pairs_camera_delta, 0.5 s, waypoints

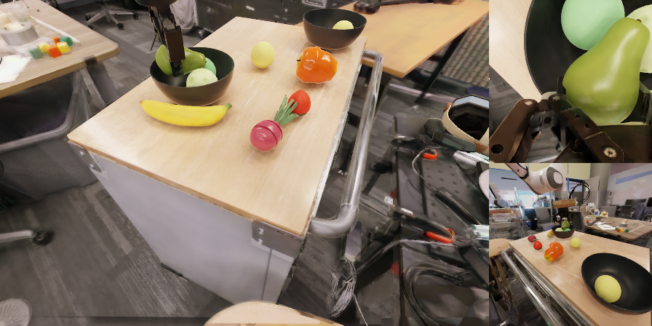R -146 -202 482, -3 59 81, 43 74 -52, 61. Camera 294, -1 -66 -75

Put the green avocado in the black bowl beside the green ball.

position x=+1 y=+0 z=-2 rotation rx=-0.1 ry=-0.1 rz=+0.1 grip=+14
